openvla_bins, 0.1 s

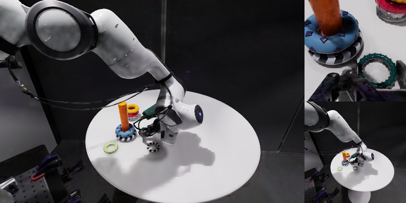R -40 149 814, -62 30 73, 63 -37 68, 63. Camera 541, -1 -88 -48

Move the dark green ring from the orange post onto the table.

128 128 128 128 128 128 139
